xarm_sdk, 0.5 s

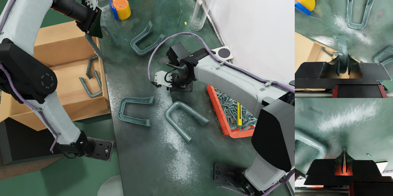R 316 -62 16, -1 16 -99, 99 10 1, 4. L 472 327 159, 36 -36 -86, -62 -78 7, 20. Camera 86 14 610, 27 13 -95, 17 -98 -8
right.set_servo_cartesian([316.0, -62.2, 16.3, 179.3, -8.9, 96.1])
right.set_gripper_position(40)
left.set_servo_cartesian([471.6, 326.9, 158.6, 175.6, -30.6, -36.3])
left.set_gripper_position(197)

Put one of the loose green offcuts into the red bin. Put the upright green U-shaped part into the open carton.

right.set_servo_cartesian([314.8, -61.8, 67.7, 180.4, -9.0, 95.8])
right.set_gripper_position(0)
left.set_servo_cartesian([467.9, 331.5, 199.7, 175.3, -29.2, -35.2])
left.set_gripper_position(0)
